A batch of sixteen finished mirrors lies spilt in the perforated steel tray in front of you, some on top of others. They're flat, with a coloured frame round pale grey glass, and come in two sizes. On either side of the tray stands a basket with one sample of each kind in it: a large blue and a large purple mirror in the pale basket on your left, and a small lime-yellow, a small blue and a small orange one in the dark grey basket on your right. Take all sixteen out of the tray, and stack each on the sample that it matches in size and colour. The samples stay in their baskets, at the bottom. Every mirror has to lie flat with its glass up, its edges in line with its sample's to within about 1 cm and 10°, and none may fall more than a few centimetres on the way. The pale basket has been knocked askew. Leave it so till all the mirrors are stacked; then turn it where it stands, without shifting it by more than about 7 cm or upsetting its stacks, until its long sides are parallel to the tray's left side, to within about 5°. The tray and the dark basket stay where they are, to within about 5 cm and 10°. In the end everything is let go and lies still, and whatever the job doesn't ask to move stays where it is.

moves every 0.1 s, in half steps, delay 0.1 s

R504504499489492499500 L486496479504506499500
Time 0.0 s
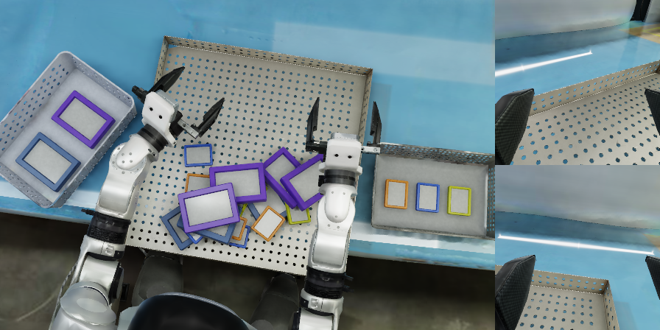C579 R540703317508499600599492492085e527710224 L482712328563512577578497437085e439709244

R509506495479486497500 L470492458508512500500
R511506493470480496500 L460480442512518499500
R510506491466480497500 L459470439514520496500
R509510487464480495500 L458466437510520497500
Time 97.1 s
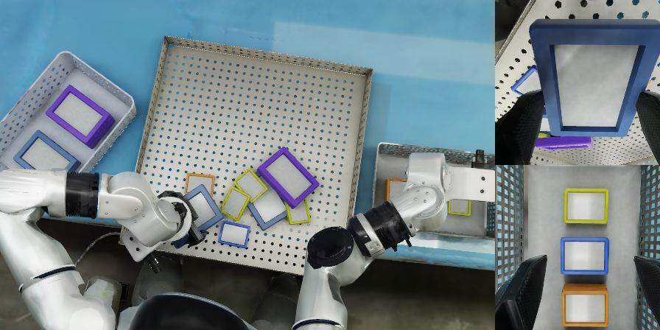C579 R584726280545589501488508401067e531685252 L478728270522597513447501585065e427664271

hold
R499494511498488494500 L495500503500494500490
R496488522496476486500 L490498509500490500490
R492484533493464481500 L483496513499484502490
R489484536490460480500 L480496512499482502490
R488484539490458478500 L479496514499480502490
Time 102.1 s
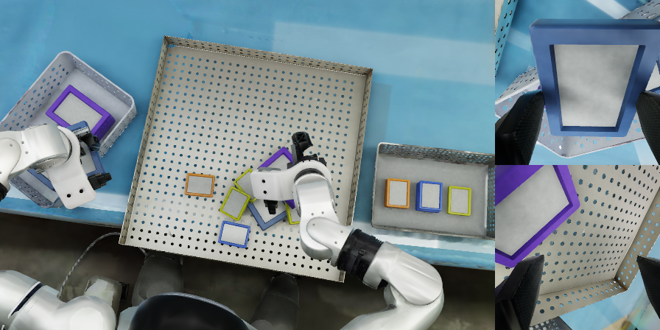C579 R523724296500586551481450584072e552671242 L428717298494598519408502461065e411654253

R452492474493462481500 L464502505499476498490
R451494472491462484500 L464502504498478499490
R451496472491462484500 L462504504498478501490
R450500470491462484500 L463506502498478501490
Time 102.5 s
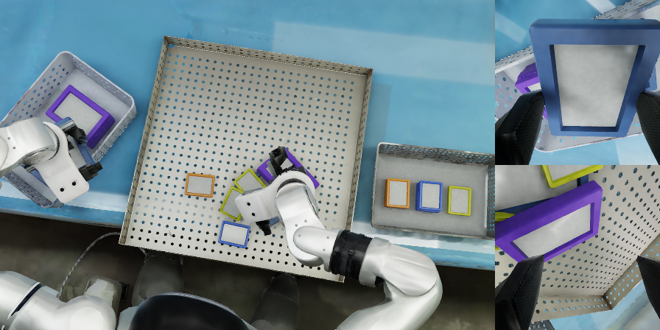C579 R516725289500590543456461581072e550668245 L422717300492598518414502450065e410654253

R450500468493460483500 L463508502498476501490
R452502467493462483500 L466510503500476500490
R452504467493462483500 L466510503500476500490
R451506465493462483500 L467514501498478501490
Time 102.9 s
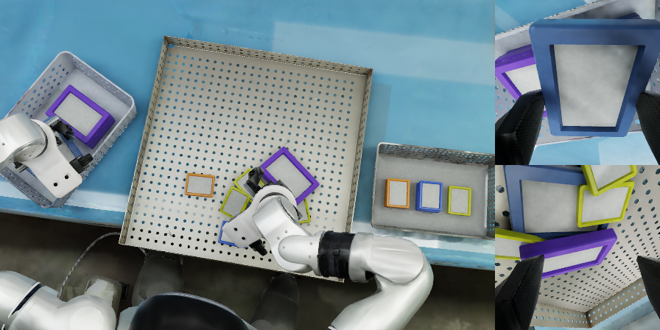C579 R509728282503593536433475570072e546666249 L417718301490598517421503439065e410654253

R453506465493462483500 L465516501498478501490
R455508462493460483500 L465522499498478501490
R455508462494462485500 L467522499498476501490
R465502478498474492500 L475516498498484501490
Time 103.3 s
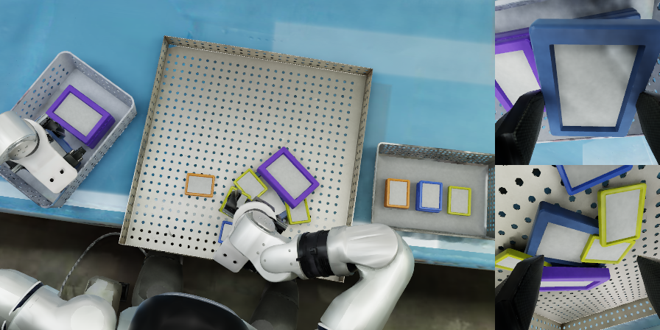C579 R503731274507595530416490553072e540665253 L413722301489598514428502430065e411656254

R468500482498478494500 L479516497498486501490
R468500482499478496500 L480516495498486501490
R464500481499478496500 L480518493498486501490
R472498487499484498500 L480512495499488502490
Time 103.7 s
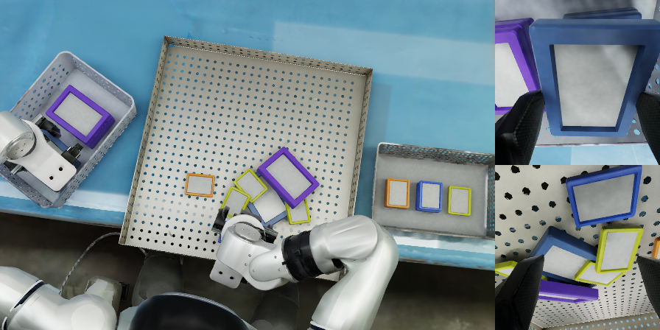C579 R500732269510595528409498541072e535665255 L411724301489599513433502426065e411657255

R473496491500486500500 L482510496499492502490
R473496493500486500500 L484510496499492502490
R473496491501486502500 L484510494499492502490
R473496493502488501500 L484510494499492502490
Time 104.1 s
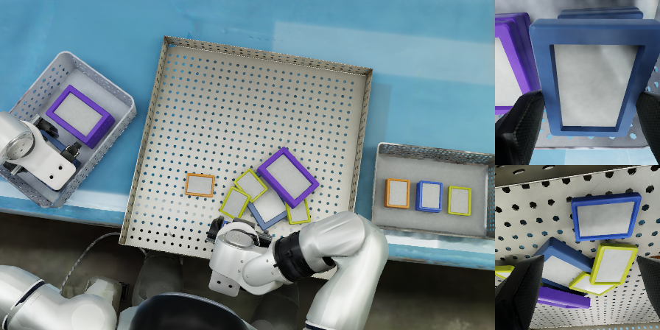C579 R499733266512596527406502534072e532665257 L410725301488599513435502424065e411657255

R473496493502488501500 L484510494498492501490
R473496493501488502500 L484510494498492501490
R477494498501494504500 L486508493499494502490
R477494500502496506500 L488504495
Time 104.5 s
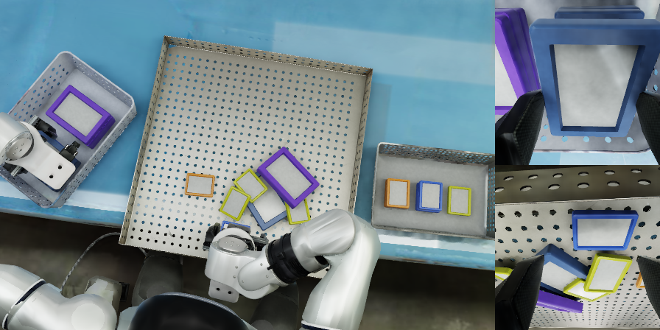C579 R497734264514595527404506528072e530666257 L409727301489599512438502422065e411658255

R480494503502498508500 L490504494
R481492505502500508500 L488504495
R479492506502500508500 L488502495
R478492504502500508500 L491502496
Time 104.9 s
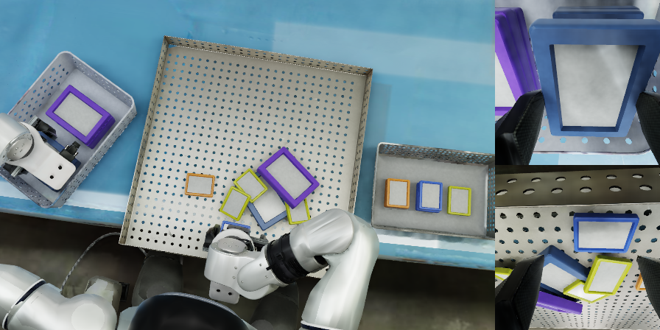C579 R497734264513595527404505528072e530666257 L408727301488599512438502421065e411658255

R485494504502500506500 L493500496
R490498503 L495500497
R494498502
hold
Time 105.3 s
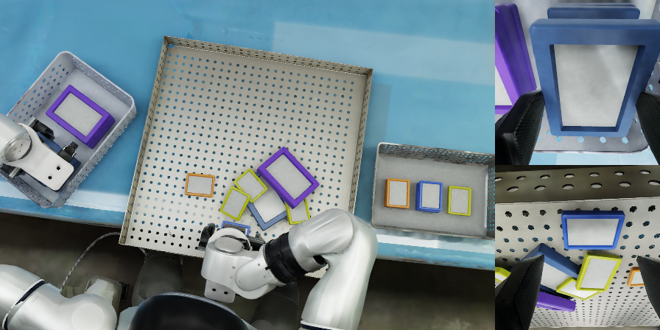C579 R495733265511596528404503528072e530666257 L408727300487599511439501421065e411658255

hold
hold
hold
R500518500492500502500 L498518499
R498532501484500502500 L497534497
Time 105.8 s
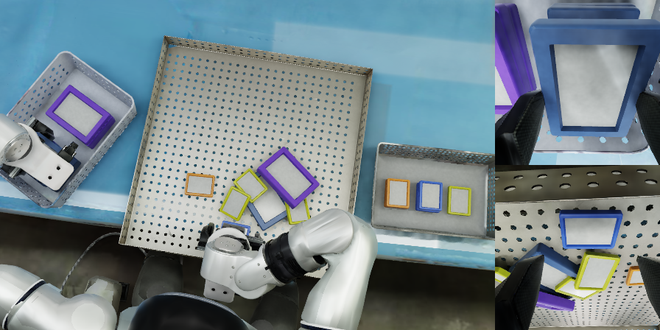C579 R495734264511596527404503527072e530667257 L408728300488599511439501421065e411659255

R501538502488500501500 L496538499
R502534501494500500500 L497532503
R502526501 L497522505
R502518501 L497514503
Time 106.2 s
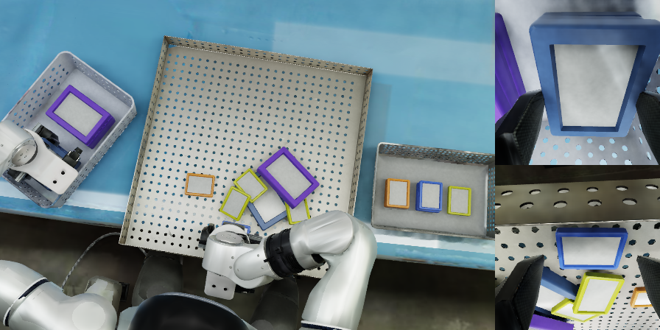C579 R495740264510597521404504527072e530669257 L408734300488599511438501421065e412661257

R501508502 L497506503
R501504502
hold
hold
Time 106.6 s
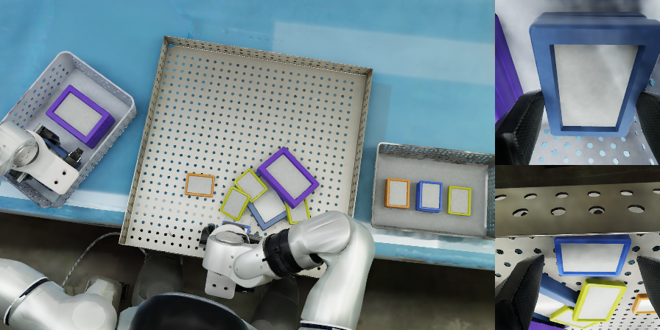C579 R495741265510597521404504527072e530670257 L408735300488599511439501421065e412661257

R502500499500500500467 L498500501500498500514
R502502499500500500467 L498500501500498500514
R502500499500500500480 L500500500499500498510
R502500499500500500482
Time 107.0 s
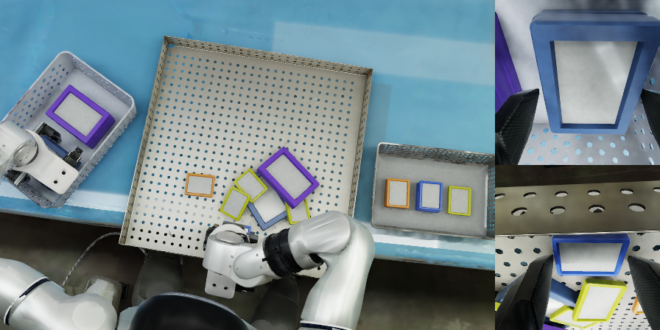C579 R495741265510597521404504527057e530670257 L407735300487599511439501421078e412661257

R500500500500500500482
R500500500500502500482
hold
R499494498 L502492499
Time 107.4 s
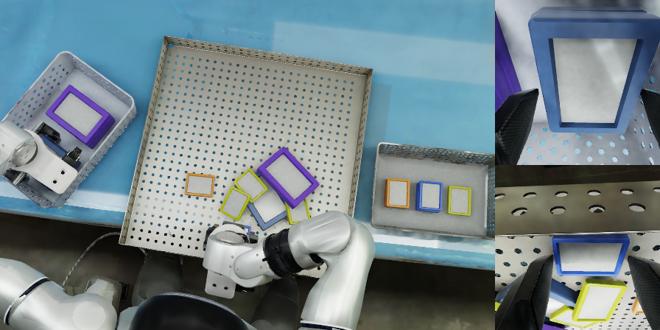C579 R495741265510597521404504527057e530670257 L407735300488599511439501421078e412661257

R498486494 L500482500
R497472490 L502466501
R497462490 L503454505
R495460491 L505450505
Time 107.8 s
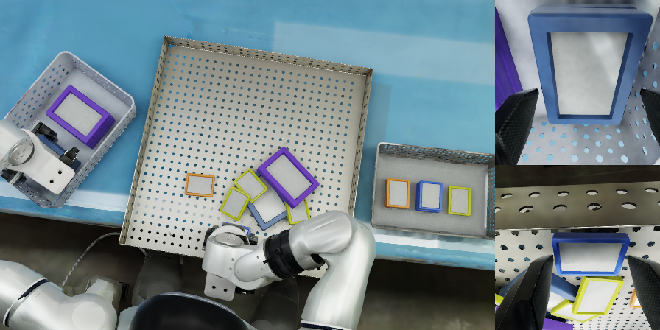C579 R494737264510597522404503527057e530669257 L406730300487599511439501421078e411659256

R495460489 L507452502
R496474493 L507470502
R497486497 L507484504
R500496500 L505494505
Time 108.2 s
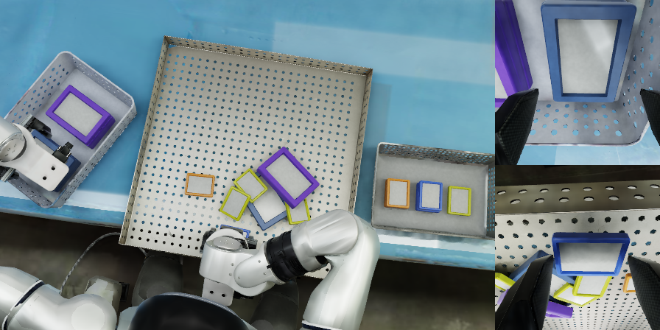C579 R494733262510597522404503527057e530666257 L406725299487599510439500421078e411657254

L505494505
L504494507
L506494507
L503496505
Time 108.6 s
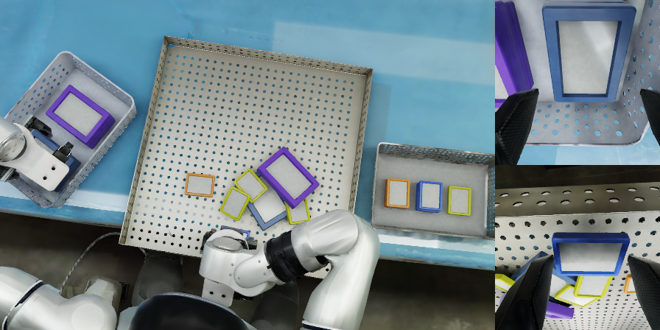C579 R494733262510597521404504527057e530666257 L407725300488599511439501421078e411657254

L503498503
hold
hold
R521498515499510498490
R541496528498520499490
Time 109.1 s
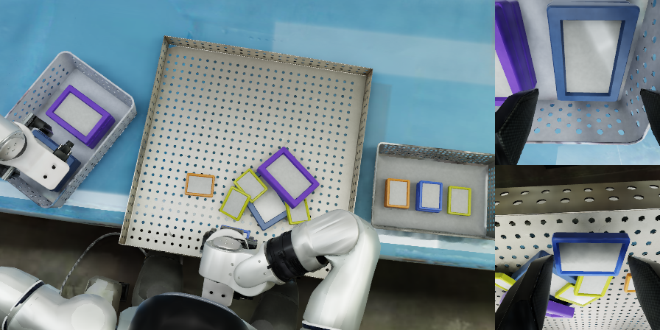C579 R495732263510597521404504529057e532665256 L407724300488599511439502421078e411657254

R556494539496530499490
R558494538494530500490
R560492538494532502490
R560492538496532501490
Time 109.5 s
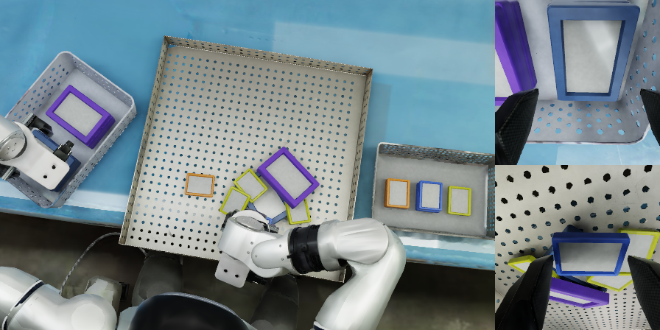C579 R507731270516597516412506548057e540663253 L407724300488599511439502421078e411657254

R561490535496534501490
R563488535497534503490
R565486534499534502490
R565484534499532502490
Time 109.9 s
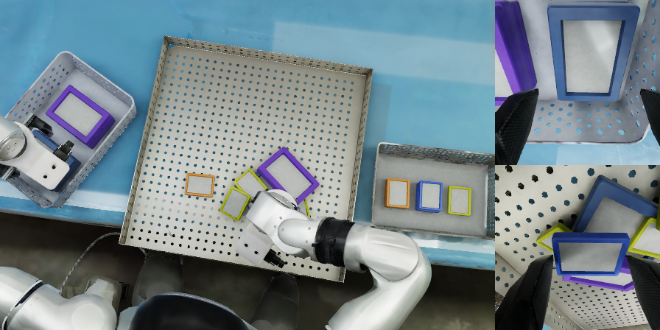C579 R519729276518598511425507566057e546660248 L407724300488599511439502421078e411657254

R565482532499532504490
R568480531499534504490
R568480529501536504490
R569478527501536504490
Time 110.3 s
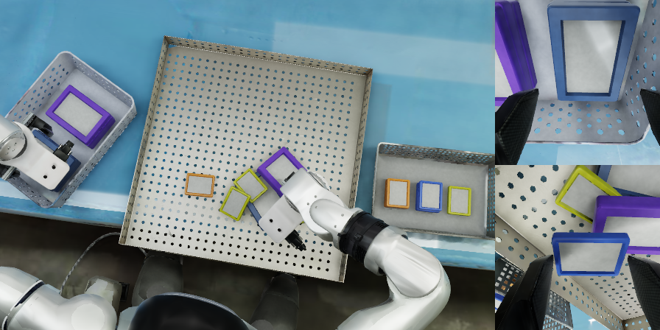C579 R532726280519598506440506580057e551658244 L407724300488599511439502421078e411657254

R572478522501536504490
R572478520501534504490
R573480518503534503490
R576484515503534503490
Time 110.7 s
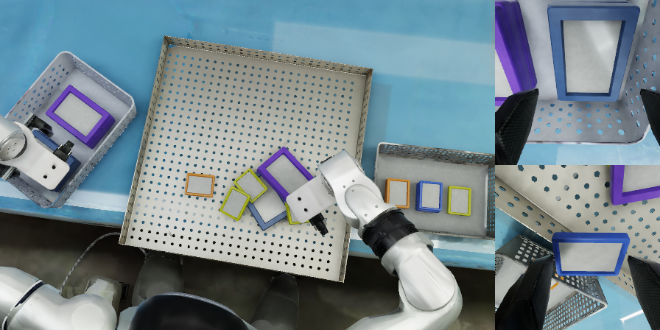C579 R545722283518598503458505591057e553657241 L407724300488599511439502421078e411657254

R579488510503536503490
R578492506503534503490
R579498502504534501490
R580502497504534501490
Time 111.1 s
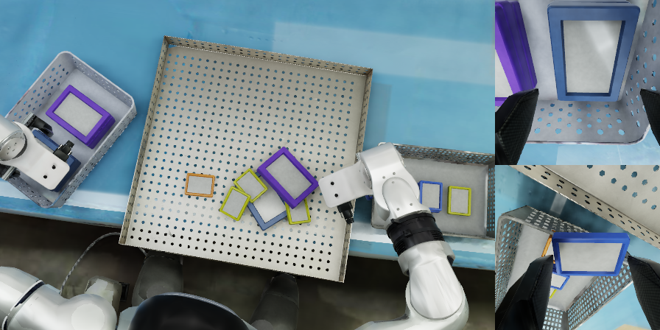C579 R558721284518598500477504597057e555658238 L407724300488599511439502421078e411657254

R581508495506532498490
R581512493506532498490
R580514489508532498490
R579514487508532498490
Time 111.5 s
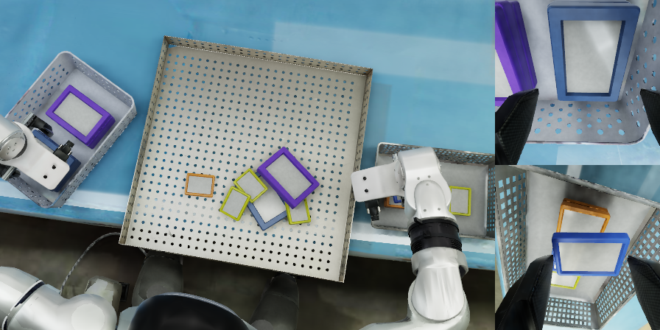C579 R572724281519598498497503600057e556661237 L407724300488599511439502421078e411657254

R573516487508530498490
R571518487507530496490
R550524493507522496490
R532528497505514497490
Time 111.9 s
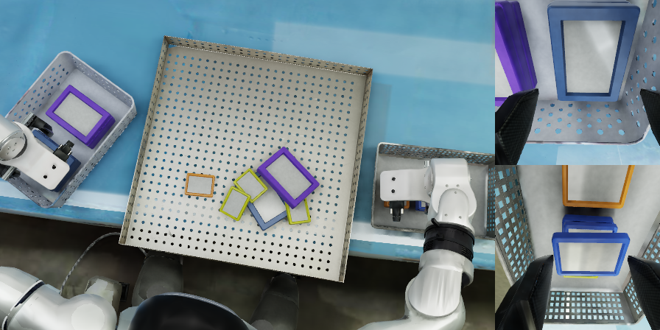C579 R583729278520598498513500599057e556665238 L407724300488599511439502421078e411657254

R518526499503506497490
R511522501
R509514502
R509512502
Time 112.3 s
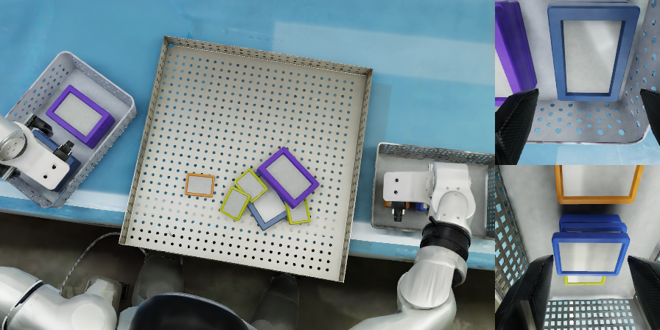C579 R583733279520598498514499599057e555669239 L407724300488599511439502421078e411657254

R509508502
R508506500
R508502500
R508500498
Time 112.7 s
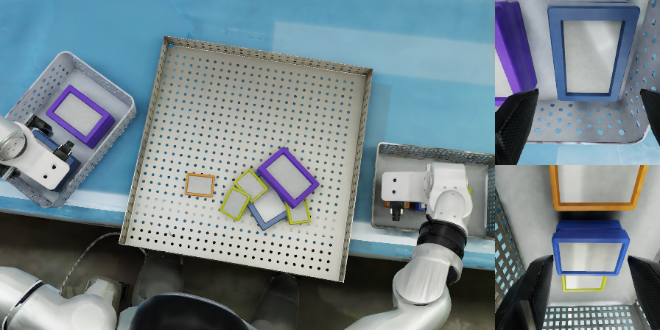C579 R584735279520598498514499599057e554670240 L407724300488599511439502421078e411657254

R508498498
R508500498
R508500498
R508498498
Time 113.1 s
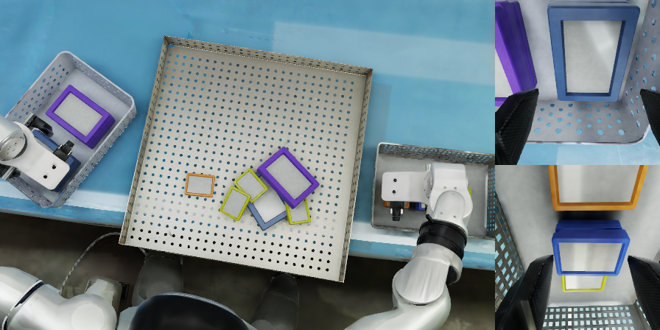C579 R584735279520598499515498599057e554670240 L407724300488599511439502421078e411657254

hold
hold
R502500499500502500514
R502500499500502500511
